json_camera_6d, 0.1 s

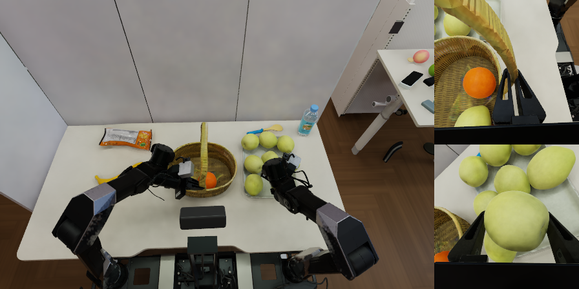R 213 98 940, 8 -26 96, 85 52 7, 77. L -55 143 859, 86 29 43, 1 82 -57, 8. Camera 941, 1 -57 -82
{"right": {"position": [0.213, 0.098, 0.940], "rotation": [0.522, -0.810, -0.265, 0.849, 0.524, 0.069], "gripper": 0.077}, "left": {"position": [-0.055, 0.143, 0.859], "rotation": [0.512, -0.491, -0.704, 0.008, 0.823, -0.568], "gripper": 0.008}}

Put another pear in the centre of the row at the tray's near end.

{"right": {"position": [0.223, 0.109, 0.949], "rotation": [0.538, -0.809, -0.235, 0.834, 0.552, 0.006], "gripper": 0.052}, "left": {"position": [-0.056, 0.144, 0.859], "rotation": [0.513, -0.492, -0.704, 0.007, 0.822, -0.569], "gripper": 0.000}}
